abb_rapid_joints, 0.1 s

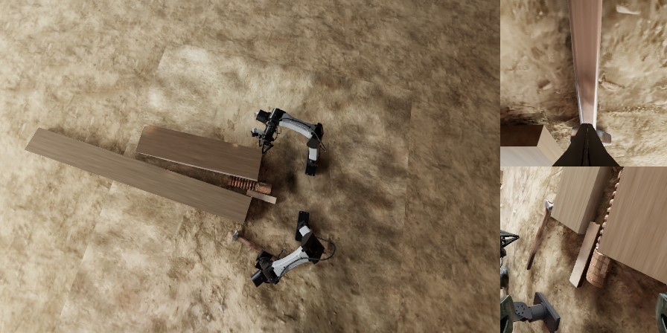R joints -14 109 107 -88 -55 -24, 379 -184 268, 21 80 -57, 27 -60 -75, 98. L joints 48 100 77 -63 17 -116, 259 443 124, 26 -15 -95, 30 95 -6, 0. Camera 379 164 1339, 4 -20 -98, -98 -21 0
T_ROB_R: MoveAbsJ [-14.3,109.2,107.3,-87.5,-55.3,-23.9], vmax, fine, tool0;
T_ROB_R: g_MoveTo 97.7;
T_ROB_L: MoveAbsJ [47.8,99.8,77.5,-63.4,17.2,-115.8], vmax, fine, tool0;
T_ROB_L: g_MoveTo 0.0;

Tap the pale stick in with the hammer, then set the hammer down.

T_ROB_R: g_MoveTo 98.2;
T_ROB_L: MoveAbsJ [48.1,98.1,74.1,-58.6,18.0,-116.6], vmax, fine, tool0;
T_ROB_L: g_MoveTo 40.0;
